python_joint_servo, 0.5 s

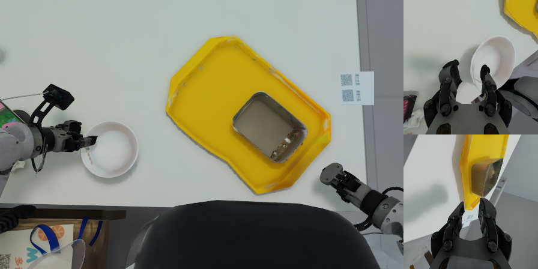R joints -149 -21 108 -113 -141 7 -19, 272 -288 83, 54 62 -57, 37 43 82, 33. L joints 88 -34 -78 -95 14 -20 -57, 355 320 73, 25 -51 -82, -40 -83 39, 45. Camera 185 20 1040, 19 0 -98, 3 -100 0
right.servo_j([-2.594, -0.362, 1.883, -1.978, -2.461, 0.130, -0.334])
right.gripper.move(0.033)
left.servo_j([1.532, -0.588, -1.362, -1.665, 0.251, -0.355, -0.992])
left.gripper.move(0.045)

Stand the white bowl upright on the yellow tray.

right.gripper.move(0.034)
left.servo_j([1.525, -0.616, -1.338, -1.643, 0.285, -0.363, -0.972])
left.gripper.move(0.046)
